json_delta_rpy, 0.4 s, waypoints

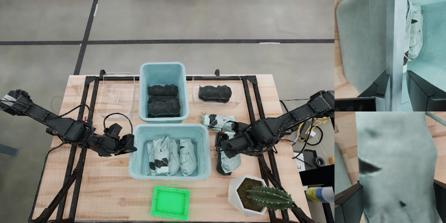R -75 -259 133, 4 11 -99, -22 -97 -12, 60. L -88 159 174, 0 -69 -72, 0 -72 69, 16. Camera -260 7 934, 41 1 -91, 0 -100 -1

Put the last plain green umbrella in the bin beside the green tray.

{"right": {"position": {"x": 0.7, "y": 18.8, "z": 40.2}, "rotation": {"roll": 1.1, "pitch": 0.1, "yaw": 1.6}, "grip": 0.25}, "left": {"position": {"x": 0.2, "y": 1.0, "z": -2.0}, "rotation": {"roll": 0.2, "pitch": 0.0, "yaw": 0.1}, "grip": 0.00}}
